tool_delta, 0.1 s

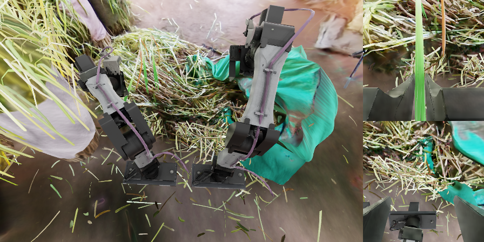R 225 525 463, 2 88 47, 100 0 -4, 87. L -241 663 500, 25 73 64, 97 -21 -14, 13. Camera 959, 0 88 48, 100 0 0

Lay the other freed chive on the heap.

R500500500500500500500 L529491535502498496498
